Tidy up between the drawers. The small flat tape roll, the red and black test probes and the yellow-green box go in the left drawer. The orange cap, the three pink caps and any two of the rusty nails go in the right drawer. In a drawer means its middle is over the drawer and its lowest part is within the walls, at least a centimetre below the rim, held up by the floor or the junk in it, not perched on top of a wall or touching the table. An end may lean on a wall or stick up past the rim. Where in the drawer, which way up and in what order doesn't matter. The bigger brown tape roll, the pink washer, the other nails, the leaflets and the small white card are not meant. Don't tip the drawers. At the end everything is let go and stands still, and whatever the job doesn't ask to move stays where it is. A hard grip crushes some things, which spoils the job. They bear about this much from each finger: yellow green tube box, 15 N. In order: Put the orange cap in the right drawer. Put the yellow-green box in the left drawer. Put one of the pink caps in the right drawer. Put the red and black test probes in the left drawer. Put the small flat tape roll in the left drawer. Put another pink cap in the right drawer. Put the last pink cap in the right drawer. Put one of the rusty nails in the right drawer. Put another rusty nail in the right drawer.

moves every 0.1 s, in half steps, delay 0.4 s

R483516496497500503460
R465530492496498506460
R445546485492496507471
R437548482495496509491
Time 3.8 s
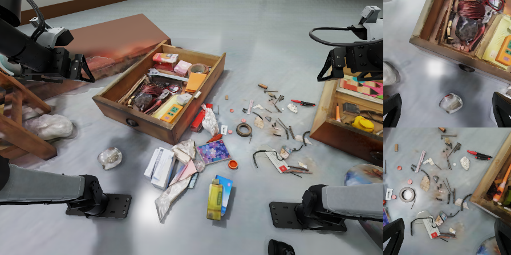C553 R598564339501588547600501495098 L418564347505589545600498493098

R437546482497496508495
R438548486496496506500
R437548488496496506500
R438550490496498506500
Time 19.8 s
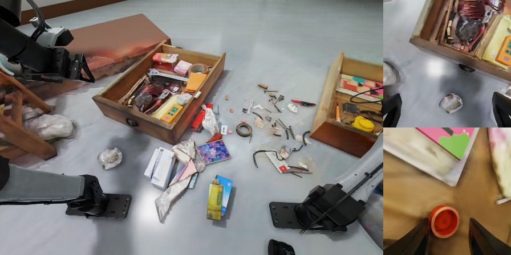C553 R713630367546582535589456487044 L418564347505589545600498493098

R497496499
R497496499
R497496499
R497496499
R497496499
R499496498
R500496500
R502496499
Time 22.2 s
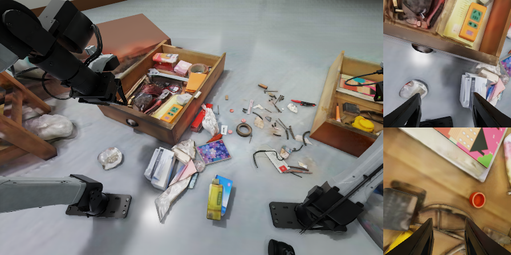C553 R688612368534588534594467490035 L448577333517594530598488484056

R421462518506508509500 L565532468491490499500
R420466516506508509500 L564536466492490501500
R419470517506508509500 L563536464493490503500
R420474516506508509500 L563536462494490502500
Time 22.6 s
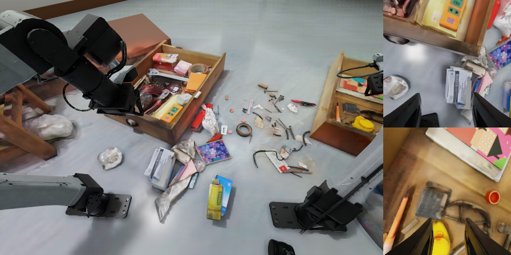C553 R674606370530589534595472489035 L460581327519595525597485482056

R422476516506508509500 L563534462494488502500
R422482516506508509500 L559536459495488504500
R420486516506508509500 L558536458498490505500
R421488518506508509500 L556536456498490505500
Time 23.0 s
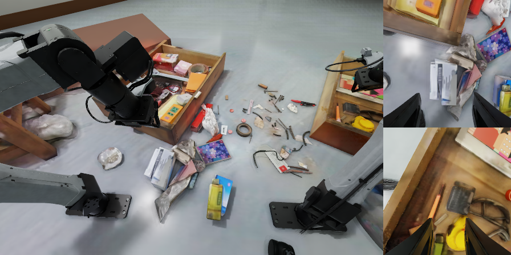C553 R660603371524591533597478489035 L472586319519596520597484481056

R420492521504508509500 L555536455498490505500
R422494520504510509500 L553536453500490506500
R422498520504510509500 L552534452500490506500
R421502518504510509500 L554532451502490506500
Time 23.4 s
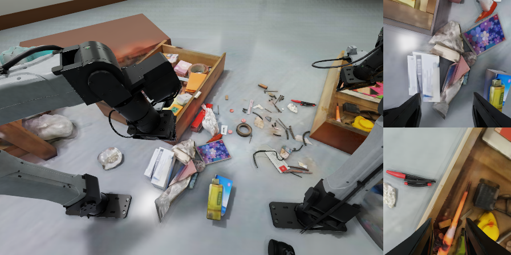C553 R645602372518593532598484489035 L483591311518597517597485481056

R421502518504510509500 L554530453504490505500
R422502520504510509500 L556524452505492502500
R422502520504510509500 L559522453505492502500
R420504521503510507500 L558522451505492502500
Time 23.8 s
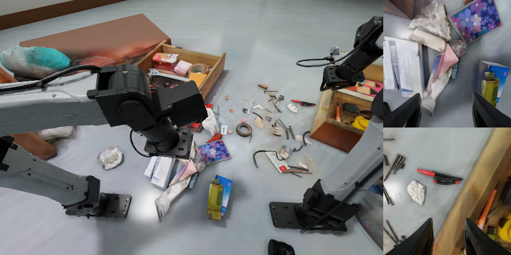C553 R630604373513595529599490488035 L492598302515598514597488481056

R420506521503510507500 L559524453506492504500
R420508521503510507500 L556526450508492503500
R422510520501510508500 L556524450508492503500
R425510521501510508500 L554524451508494503500
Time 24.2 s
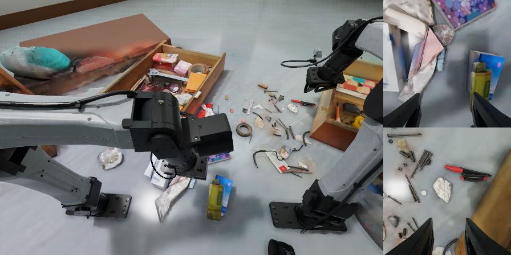C553 R616606374508596526599495487035 L502603292513598514598490481056

R423514522500510506500 L541518467508494503500
R418522522498510507500 L526514479508492503500
R418528522497510508500 L513508490509492505500
R418536522494510507500 L506502498508494503500
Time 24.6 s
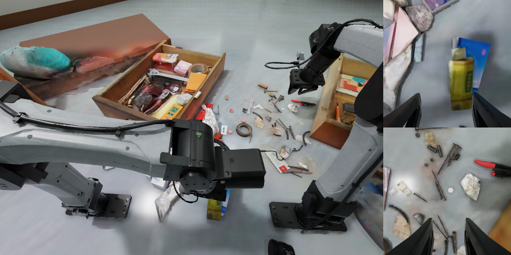C553 R602608375504597524599499486035 L512608282511598515598492480056

R421542523491510506500 L498502501507496506500
R420542525491510506500 L491502506507496506500
R419534530493512505500 L491502506505498507500
R417528530495512504500 L491502506505498507500
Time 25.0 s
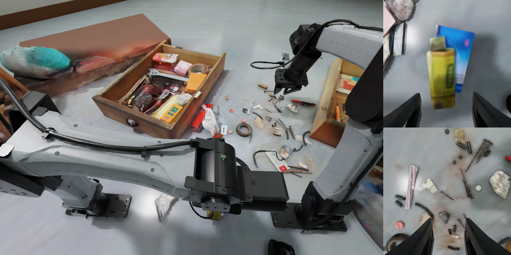C553 R588609376501597523599503485035 L518611277512598516598491482056

R419528530495512504500 L491502506505498507500
R416532527494510502500 L491500504505498507500
R417534524494510502500 L493500503
R423534524494510500500 L494500502
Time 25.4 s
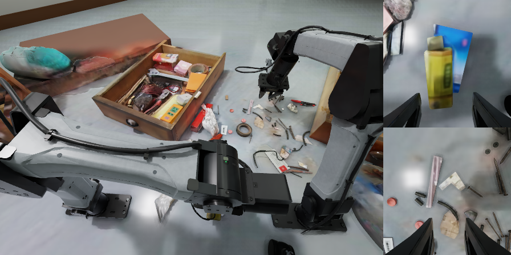C553 R575615377498599516599505484035 L518611277512598517598491483056

R446528521496510500500
R456524519496510500500
R464524517496510500500
R462524519497508499500
